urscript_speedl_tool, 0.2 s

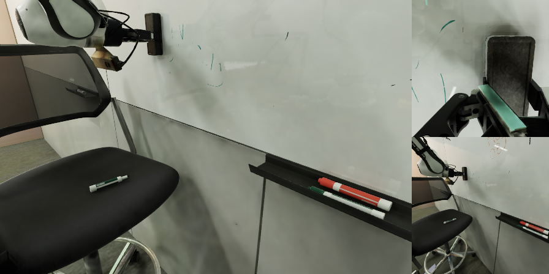R -177 -15 843, 71 6 71, -71 -1 71, 47. Camera 301, 0 37 93, 100 0 0

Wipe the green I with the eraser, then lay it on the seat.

speedl(in_tool([0.002, 0.000, -0.018, -0.01, 0.03, 0.02]), a=5)
rq_move(235)
